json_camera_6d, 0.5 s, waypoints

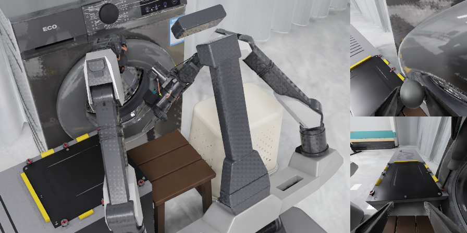R -115 28 1426, -66 74 13, -52 -57 64, 50. L -261 -74 1401, -48 50 72, 24 -72 66, 32. Camera 1467, 0 -74 -67
{"right": {"position": [-0.115, 0.028, 1.426], "rotation": [-0.544, -0.355, -0.761, -0.516, -0.573, 0.636], "gripper": 0.050}, "left": {"position": [-0.261, -0.074, 1.401], "rotation": [-0.843, -0.489, -0.226, 0.239, -0.715, 0.657], "gripper": 0.032}}

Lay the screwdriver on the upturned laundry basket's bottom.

{"right": {"position": [-0.115, 0.028, 1.426], "rotation": [-0.545, -0.355, -0.760, -0.517, -0.572, 0.637], "gripper": 0.050}, "left": {"position": [-0.262, -0.069, 1.404], "rotation": [-0.843, -0.489, -0.223, 0.238, -0.712, 0.661], "gripper": 0.000}}
